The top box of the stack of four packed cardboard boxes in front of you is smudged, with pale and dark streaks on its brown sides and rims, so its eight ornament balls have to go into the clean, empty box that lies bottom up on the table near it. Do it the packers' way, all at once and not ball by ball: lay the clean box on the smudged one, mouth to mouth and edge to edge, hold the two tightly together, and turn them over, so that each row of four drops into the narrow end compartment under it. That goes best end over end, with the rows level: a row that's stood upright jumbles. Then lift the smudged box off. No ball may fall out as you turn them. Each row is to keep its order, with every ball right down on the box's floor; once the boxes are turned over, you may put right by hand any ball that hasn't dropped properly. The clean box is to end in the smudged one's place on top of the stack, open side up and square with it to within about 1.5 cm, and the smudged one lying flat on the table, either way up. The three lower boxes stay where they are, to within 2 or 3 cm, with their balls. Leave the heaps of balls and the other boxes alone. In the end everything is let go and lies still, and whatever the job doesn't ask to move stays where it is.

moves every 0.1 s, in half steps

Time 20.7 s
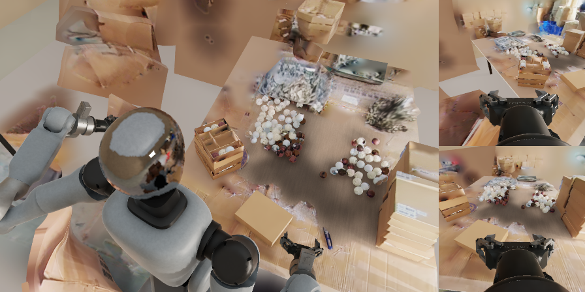C551 R574771366524555580596498472102e490736245 L407738469568559543556496417102e332704351

R499500501e504498499
R497504506500494500500e517496492
R491508514500488500500e536490485
R491512520500482497500e555484480
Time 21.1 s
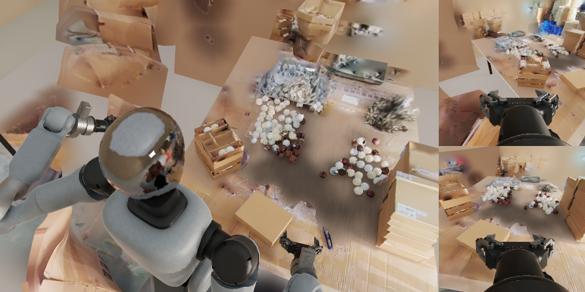C551 R574772368521555581597498476102e493735244 L407738469568559543556496417102e332704351

R487516524500478497500e572476474
R481524524499474499500e588468473
R478530524497470500500e602460476
R477534522496468501500e616454482
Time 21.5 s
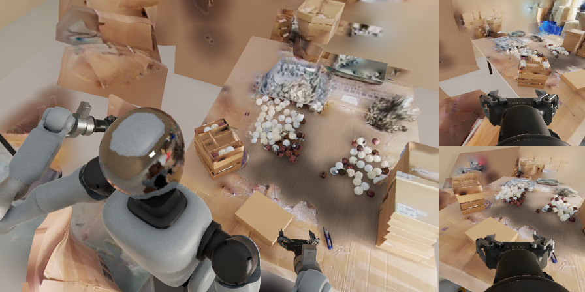C551 R570775373507554584600497494102e510729239 L407738469568559543556496417102e332704351

R476538521494466500500e626446489
R476544515494464500500e632436500
R476548510493464501500e637430512
R480550503490464501500e637424526
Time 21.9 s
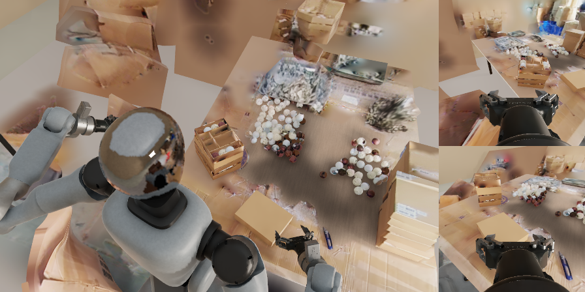C551 R564783378483557581597497523102e540714240 L407738469568559543556496417102e332704351

R484550498489464500500e635420541
R492550494487466498500e631416557
R499550490487468498500e624416572
R506548489487470498500e613416585
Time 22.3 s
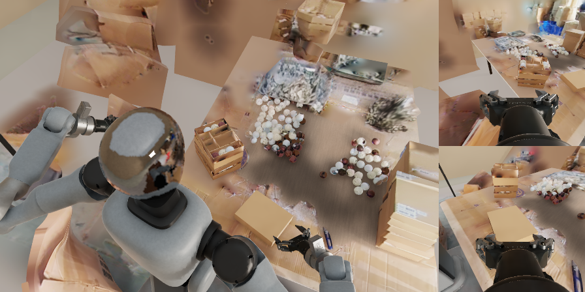C551 R561790378466561572590499543102e564700250 L407738469568559543556496417102e332704351

R513544487486470497500e602420596
R519538488486472494500e589424603
R526532492487474493500e575428608
R524528499490476493500e565436613
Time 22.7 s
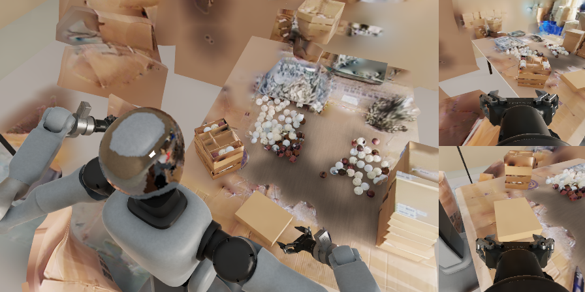C551 R564798377453568557578501562102e583683272 L407738469568559543556496417102e332704351

R534522500492478491500e549440608
R531516506492480491500e538450602
R527514505492482491500e527460594
R524510507496484493500e519468579
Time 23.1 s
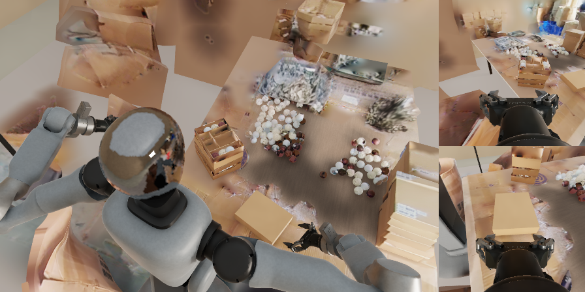C551 R570800378450573547569500573102e591673292 L407738469568559543556496417102e332704351

R521508507497488494500e512476567
R515508504496492496500e508482548
R508504503497494497500e504490530
Re501496513
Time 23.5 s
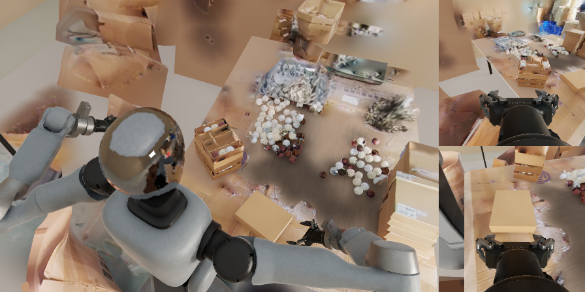C551 R572801380449575543565499576102e592670301 L407738469568559543556496417102e332704351

hold
hold
hold
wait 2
L509504494500502500460
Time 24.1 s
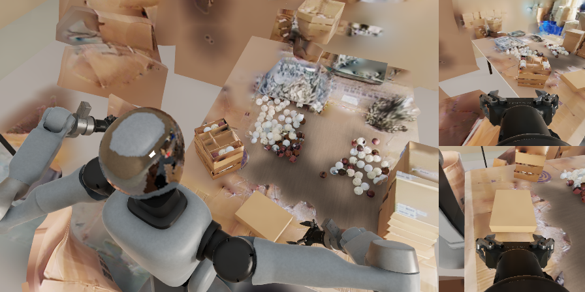C551 R572801380449575543565500576102e592670301 L407738469568559543556496417097e332703350

L520510489501504499460
L526512486500504497460e494462494
L524512485500504497460e492448494
L519514485499504501460
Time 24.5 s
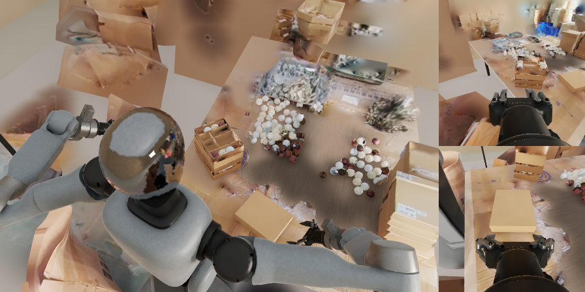C551 R572801380449575543564500576102e592670301 L412740466570558542554496416042e332698349

L523512486499504499460
L526510486500504497465e496472501
L527510485501506499478e496468501
L524516482500506500493
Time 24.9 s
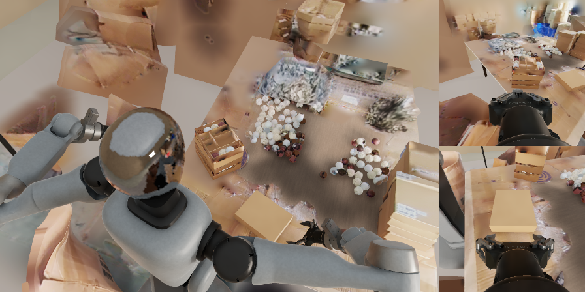C551 R572801380449575543564500576102e592670301 L416742464572557540551496414000e331694349

L526514483
L527512485500504497500
L527510485500506497500
L521510488e497492506
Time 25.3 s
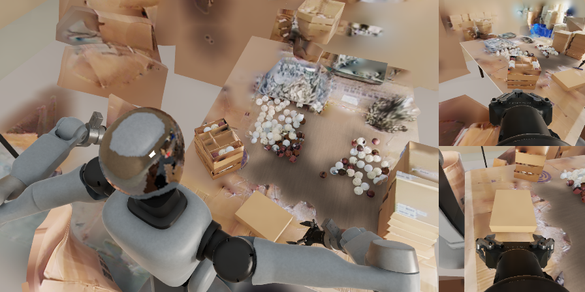C551 R572801380449575543564500576102e592670301 L421745461573556538549495413000e331695350

L524510488501504499500e499492504
L526512483500506497500
L527512485
L526512486500504497500
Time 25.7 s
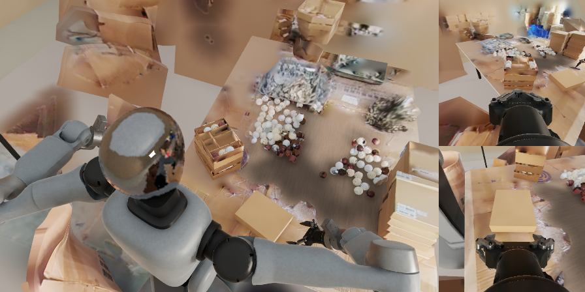C551 R572801380449575543564500576102e592670301 L425747459575555536547494412000e331694350

L529510483500506497500
L526512486
L528510486501506499500
L526508486501506499500
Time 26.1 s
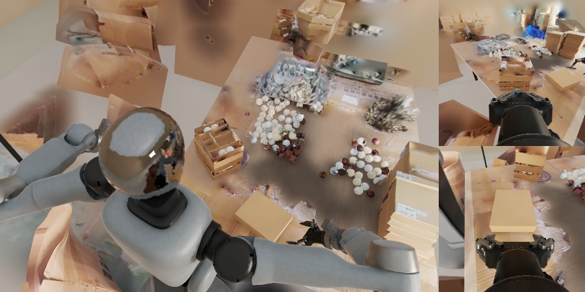C551 R572801380449575543564500576102e592670301 L430749456577554534544494410000e330694352

L524510488
L526512486500504497500
L528510486500506497500
L526510489500506497500
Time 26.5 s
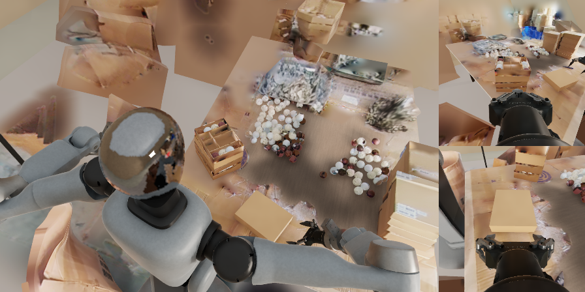C551 R572801380449575543564500576102e592670301 L435752453579553532541494409000e330695353

L528510486
L526512486501504499500
L527510485500506497500
L524510488
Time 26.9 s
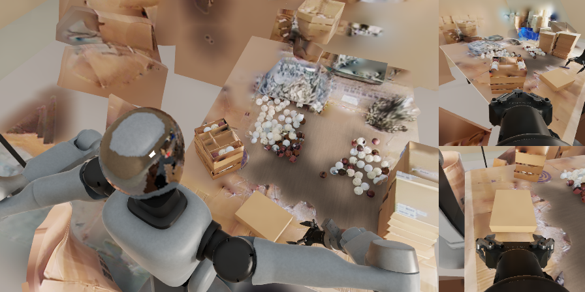C551 R572801380449575543564500576102e592670301 L440754451580552530538493408000e330696356

L523510489501504499500
L527510488
L527512488500504497500
L528510486500506497500
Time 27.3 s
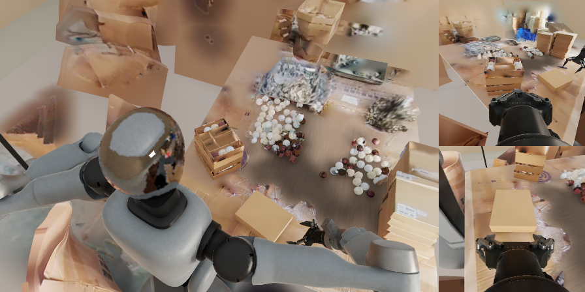C551 R572801380449575543564500576102e592670301 L445757449582551528536493407000e329697358

L526512486500506497500
L527512488e500514514
L526512489500504497500e500514514
L524508488
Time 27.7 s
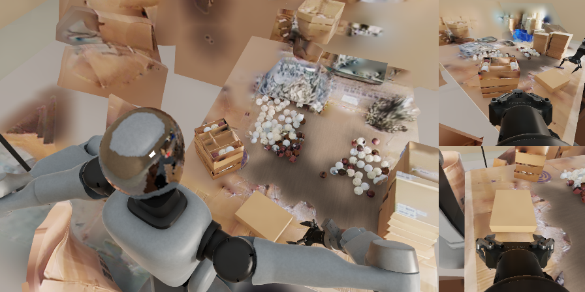C551 R572801380449575543564500576102e592670301 L450759446583549525533493406000e329698362

L523510489501504499500
L526512489501506499500
L527512488
L526512489500504497500
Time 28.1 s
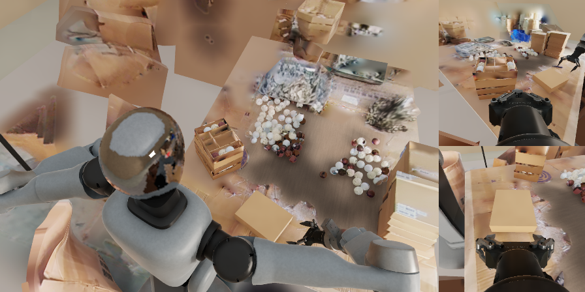C551 R572801380449575543564500576102e592670301 L454761445584549524531493405000e329699365

L527510488500506497500
L524512490
L524514490500504497500
L524512488
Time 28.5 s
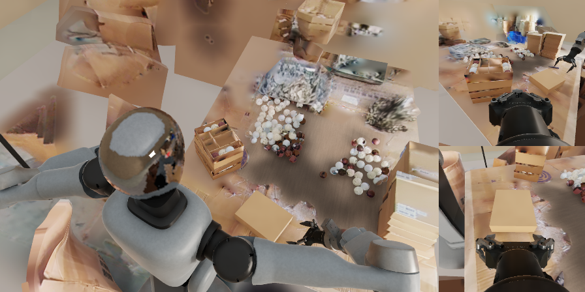C551 R572801380449575543564500576102e592670301 L460764442586547521527493404000e328700371

L520514492500504500500
L523512492501504499500
L526512492
L524514490499504499500
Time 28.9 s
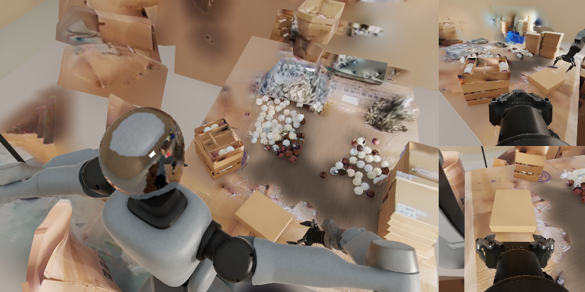C551 R572801380449575543564500576102e592670301 L464767440587546519525493403000e329701377

L526512489500506497500
L523514492
L523516489499504499500
L523512492
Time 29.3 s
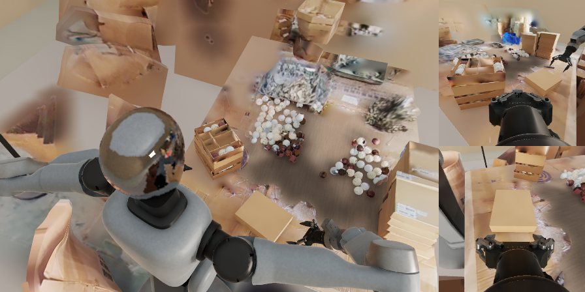C551 R572801380449575543564500576102e592670301 L469769438588545516522492403000e329702383

L521512496501504499500
L523514492
L523516492501504499500
L524514490
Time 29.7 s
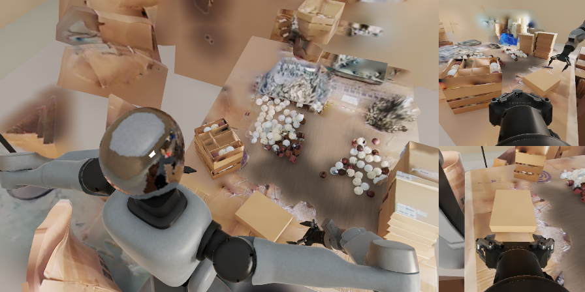C551 R572801380449575543564500576102e592670301 L474772436589544514519493402000e331703391

L524514493499504499500
L524514490500506497500
L523516495
L518516493500502500500
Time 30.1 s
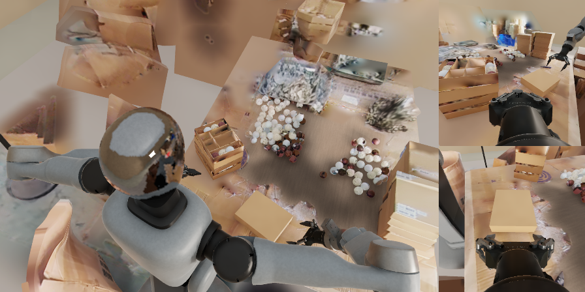C551 R572801380449575543564500576102e592670301 L479774435590542512516493402000e333704399

L523512492499504499500
L524514493500504497500
L523516495e513526516
L521516493500504500500
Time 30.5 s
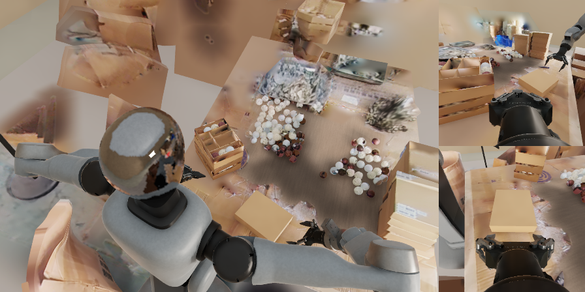C551 R572801380449575543564500576102e592670301 L484777433591541509514492401000e336707404

L524514493499504499500
L524516496501504499500
L524518493501504499500
L520514495
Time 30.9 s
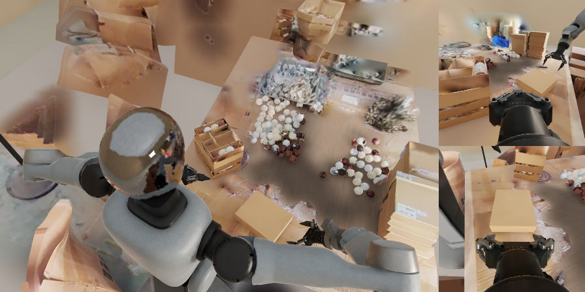C551 R572801380449575543564500576102e592670301 L489780432591540507511493401000e338715404

L520514495499502499500
L524514493499504499500
L526516495500504497500
L524516496
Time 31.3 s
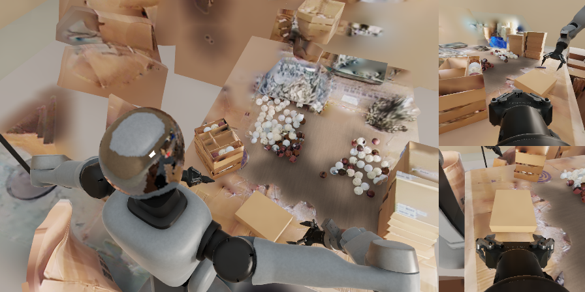C551 R572801380449575543564500576102e592670301 L494782430592539505508493401000e341723403

L523516495500502500500
L524514493499504499500
L526514495500504497500
L521516496
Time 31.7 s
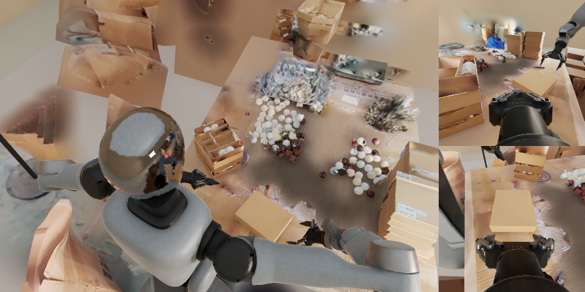C551 R572801380449575543564500576102e592670301 L499785429593538503506493400000e345730402

L520516495500504500500
L523516495
L525518498500504497500e523536492
L524516493e523536489
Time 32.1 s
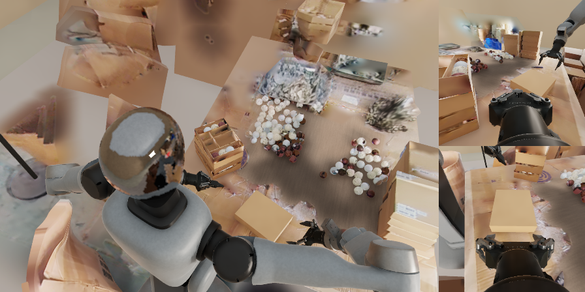C551 R572801380449575543564500576102e592670301 L504788427593536500502493400000e349736402

L523518497500502500500
L524516493500504500500
L526514495
L521516496500502497500
